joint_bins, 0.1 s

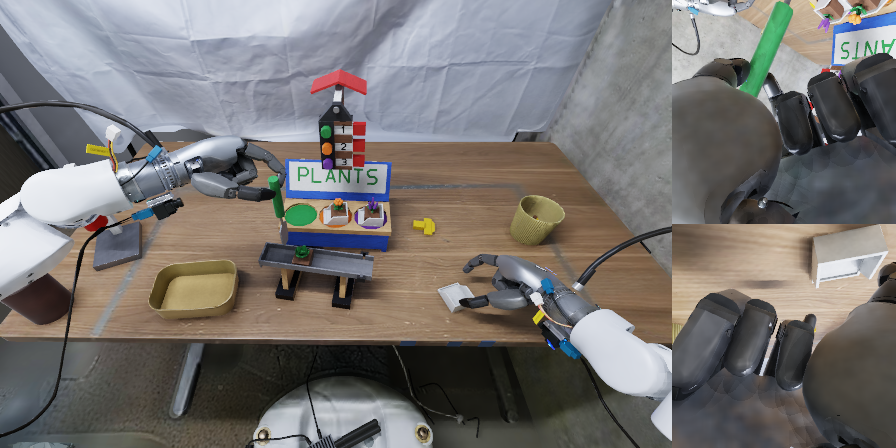R joints -100 -54 5 -121 -17 -9 -5, 398 -247 47, 15 40 -91, -94 34 0, 69, tips -79 -126 220, -79 -209 222, -31 -144 124, -10 -148 122, 4 -150 110. L joints 62 56 3 -108 -16 -25 -31, 427 127 286, -21 -83 -52, 97 -25 1, 13, tips -47 149 222, -46 172 223, -23 143 133, -4 147 129, 10 155 118. Camera 42 15 612, 69 3 -73, 3 -100 -1

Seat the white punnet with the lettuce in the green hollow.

129 136 120 119 121 108 123 194 128 128 128 128 128 128 128 128 128 128 128 128 128 128 128 128 128 128 128 128 128 128 0 128 128 128 128 128 128 128 128 128 128 128 128 128 128 128
